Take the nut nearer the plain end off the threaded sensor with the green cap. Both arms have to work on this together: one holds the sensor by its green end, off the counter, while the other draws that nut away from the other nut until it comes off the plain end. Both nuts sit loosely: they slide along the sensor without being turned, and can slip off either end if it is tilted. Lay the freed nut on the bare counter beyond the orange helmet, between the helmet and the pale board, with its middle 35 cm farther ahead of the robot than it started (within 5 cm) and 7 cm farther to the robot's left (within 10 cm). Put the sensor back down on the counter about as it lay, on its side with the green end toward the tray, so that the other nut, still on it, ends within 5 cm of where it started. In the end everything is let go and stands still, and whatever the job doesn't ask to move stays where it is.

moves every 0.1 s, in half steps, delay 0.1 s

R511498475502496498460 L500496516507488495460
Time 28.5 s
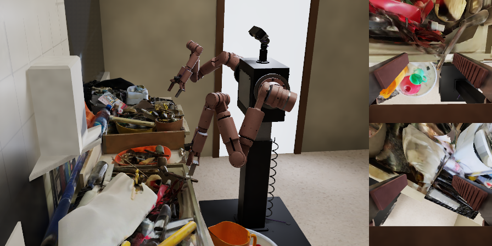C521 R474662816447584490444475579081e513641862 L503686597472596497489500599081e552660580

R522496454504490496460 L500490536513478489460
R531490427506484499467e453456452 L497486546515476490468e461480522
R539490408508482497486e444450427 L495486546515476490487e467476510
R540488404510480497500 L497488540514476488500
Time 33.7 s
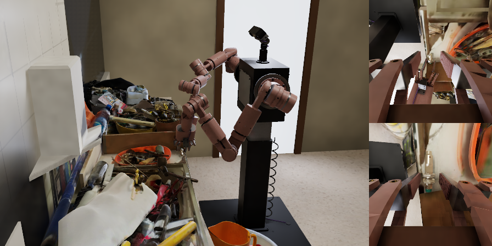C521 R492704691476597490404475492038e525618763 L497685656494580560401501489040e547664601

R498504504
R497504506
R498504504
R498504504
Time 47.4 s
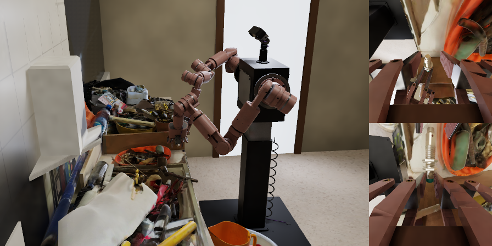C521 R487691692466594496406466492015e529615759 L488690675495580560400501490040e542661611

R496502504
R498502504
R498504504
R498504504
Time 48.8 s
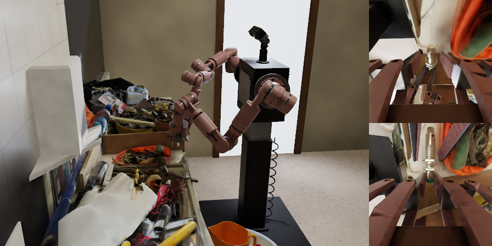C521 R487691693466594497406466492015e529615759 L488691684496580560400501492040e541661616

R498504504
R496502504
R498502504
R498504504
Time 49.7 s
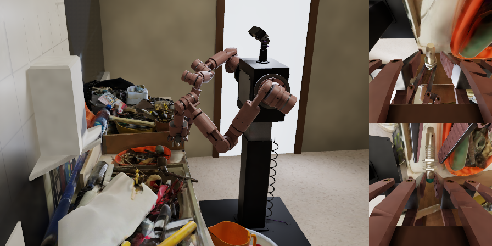C521 R487691693466594496406466492015e529615759 L488691684496580560400501492040e541661616

R498504504
R498504504
R498504504
R495504505
R497504506
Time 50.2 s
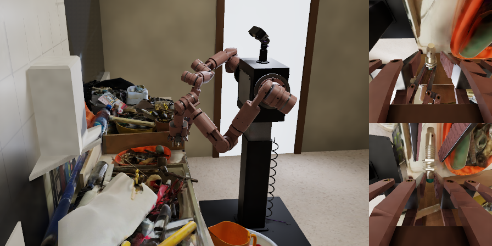C521 R487691693466594497406466492015e529615759 L488691684496580560400501492040e541661616

R498504504
R498502504
R498502504
R498504504
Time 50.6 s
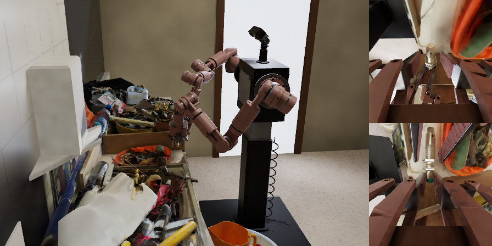C521 R487691693466594496406466492015e529615759 L488691684496580560400501492040e541661616

R497504506
R498504504
R498504504
R498504504
R498502504
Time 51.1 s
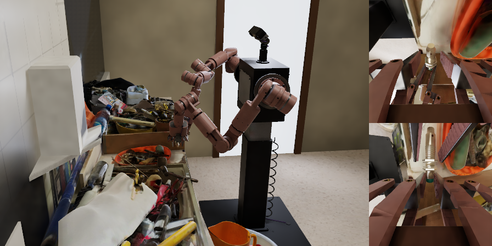C521 R487691693466594497406466492015e529615759 L488691684496580560400501492040e541661616

R497502506
R496504504
R496504504
R497504506
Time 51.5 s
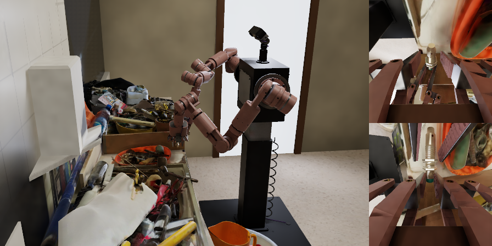C521 R487691693466594497406466492015e529615759 L488691684496580560400501492040e541661616

R497504506
R498504504
R498504504
R498504504
R498502504
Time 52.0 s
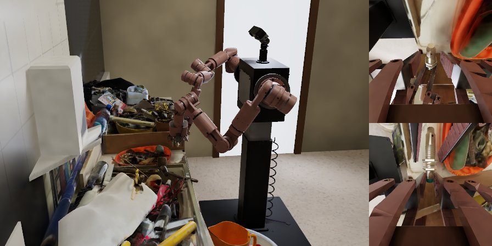C521 R487691693466594496406466492015e529615759 L488691684496580560400501492040e541661617

R498502504
R498504504
R497504506 L500500502
R497504506 L498502504
R498504504 L498502504498500500495
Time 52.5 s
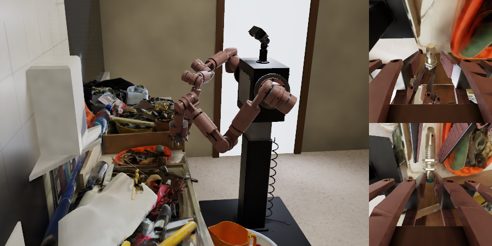C521 R487691693466594496406466492015e529615759 L488692684496580559400501492040e541661617

R498504504 L500500502498500502495
R498502504 L500498500500500502490
R496502504 L500500500500500500490
R498504504 L500500500500500500490
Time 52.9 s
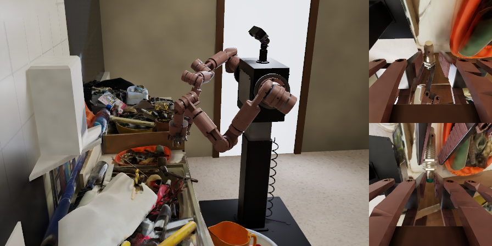C521 R487691693466594496406466492015e529615759 L488691685495581559400500491031e541661617

R498504504 L500500500500500500490
R497504506 L500500500500500500490
R498502504 L500500498500500500495
R498504504 L500500498500500500495
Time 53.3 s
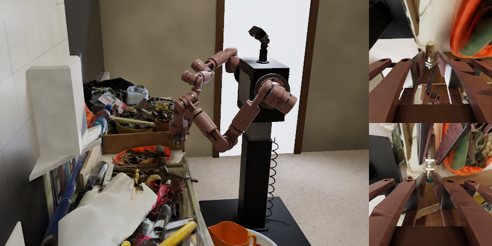C521 R487691693466594497406466492015e529615759 L488691685495581559400500492025e541661617

R497506506 L502500486500500500495
R497504506 L501500474500500500505
R498502504 L502502468
R498504504 L502502466
